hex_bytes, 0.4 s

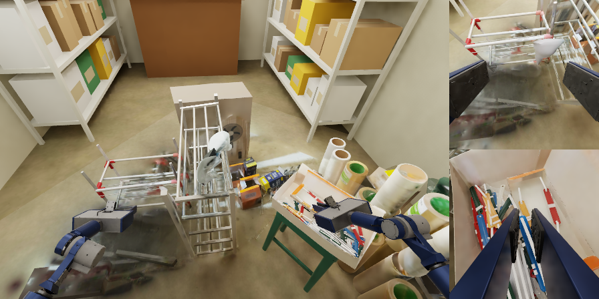R 380 730 464, -18 73 66, 92 -11 38, 13. L -384 743 454, -1 67 74, 100 2 -1, 86. Base. Camera 1243, 1 68 73, 100 -2 0

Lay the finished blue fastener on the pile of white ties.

5277B16238C683C7F2FFF8008008008008008000008008007FD
